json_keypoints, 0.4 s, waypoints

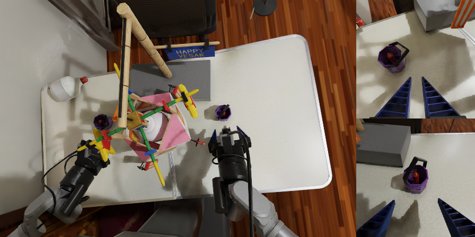R 335 -228 77, 79 11 -61, 15 -99 3, 81. L 289 255 96, 75 -16 -65, -28 -96 -8, 21. Camera 284 -201 903, 11 19 -98, 0 -98 -19
{"right": {"points": [241.0, -240.2, 150.2, 327.6, -177.5, 75.7, 343.3, -277.7, 78.7]}, "left": {"points": [199.5, 274.3, 173.2, 283.2, 235.4, 93.9, 294.6, 275.0, 97.3]}}

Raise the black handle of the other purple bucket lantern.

{"right": {"points": [241.0, -240.1, 150.0, 327.4, -176.8, 75.4, 343.4, -277.9, 78.5]}, "left": {"points": [193.5, 237.7, 161.5, 291.7, 225.2, 92.9, 293.2, 246.2, 94.5]}}
